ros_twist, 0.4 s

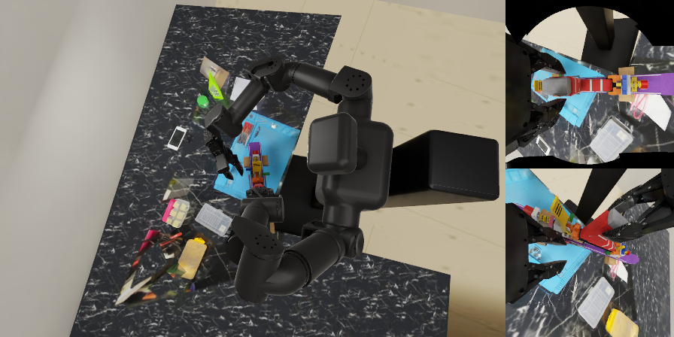R 363 46 122, -45 37 -81, 81 55 -20, 40. L 240 102 183, 9 -26 -96, 96 29 1, 66. Camera 245 211 1259, 4 -19 -98, -98 -21 0

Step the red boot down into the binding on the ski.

right_twist: {linear: {x: -0.051, y: -0.012, z: 0.148}, angular: {x: -0.01, y: -0.30, z: 0.62}}
right_gripper: {position: 0.000}
left_twist: {linear: {x: -0.028, y: 0.056, z: 0.146}, angular: {x: 0.00, y: 0.01, z: 0.00}}
left_gripper: {position: 0.067}
